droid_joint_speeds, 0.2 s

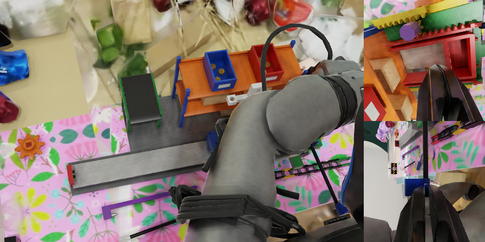R joints 5 -85 70 -9 112 -16 55, 90 -174 94, 49 78 -40, 1 -46 -89, 4. L joints -109 -16 -101 44 -50 59 -38, 254 -128 113, 16 -5 -99, -95 27 -17, 0. Camera 20 194 715, 40 -21 -89, -28 -95 10

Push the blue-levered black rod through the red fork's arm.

[0.02, -0.02, 0.00, -0.08, -0.02, -0.06, -0.09, 1.00, 0.04, 0.03, -0.03, -0.01, 0.02, -0.02, 0.02, 1.00]
